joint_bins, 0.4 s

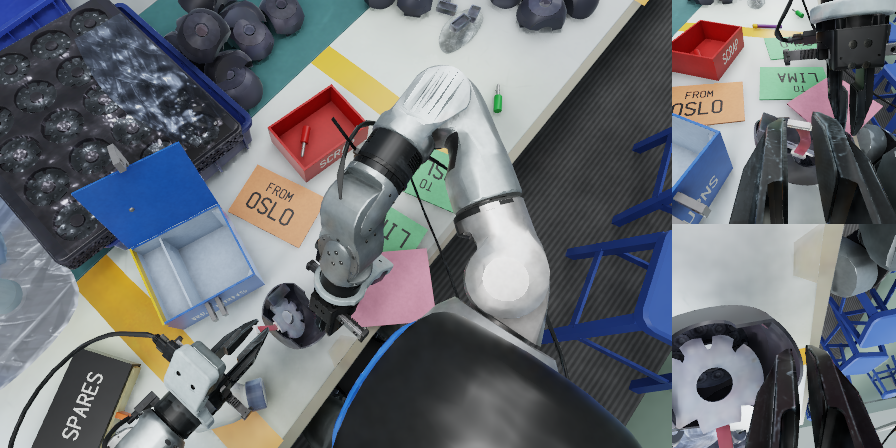R joints -87 -58 76 -41 -75 -55 8, 137 -17 96, -12 45 -88, -98 11 19, 5. L joints -74 89 -91 -24 -71 -14 -47, 200 37 164, -7 -95 -30, -100 6 6, 11. Camera 102 10 690, 18 -25 -95, -82 -57 0

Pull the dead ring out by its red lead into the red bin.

128 127 126 128 125 133 125 0 116 138 134 132 115 141 109 0
